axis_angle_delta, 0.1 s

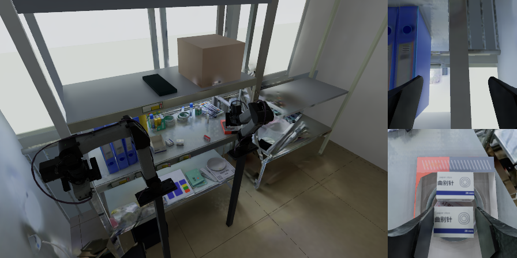R 252 -413 49, 78 -39 -50, -45 -89 -1, 55. L 112 597 233, 48 2 -87, 1 100 2, 87. Camera -678 503 901, 69 -43 -58, -53 -85 0

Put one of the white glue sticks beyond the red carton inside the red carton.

right position: -0.1 -0.1 0.1; rotation: -0.15 -0.29 -0.95 0.4; gripper: 5.5
left position: 0.0 0.0 0.0
